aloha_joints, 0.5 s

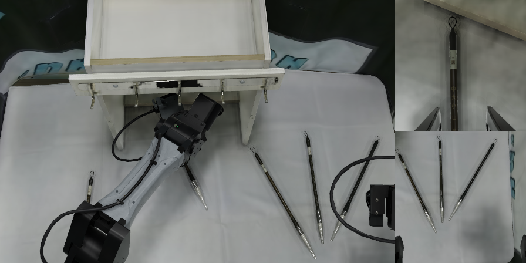R joints -13 78 98 -84 -6 -11, 275 -346 302, 45 0 -89, 0 -100 0, 98. L joints -33 143 128 -56 -23 -55, 502 50 55, 47 17 -87, 41 -91 5, 39. Camera 79 3 1058, 39 0 -92, -1 -100 0
[-0.585, 2.495, 2.230, -0.974, -0.404, -0.952, 0.39, -0.226, 1.353, 1.708, -1.469, -0.102, -0.200, 1.00]

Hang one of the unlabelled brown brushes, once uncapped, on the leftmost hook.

[-0.566, 2.603, 2.394, -1.081, -0.424, -0.936, 0.39, -0.226, 1.353, 1.708, -1.469, -0.102, -0.200, 1.00]
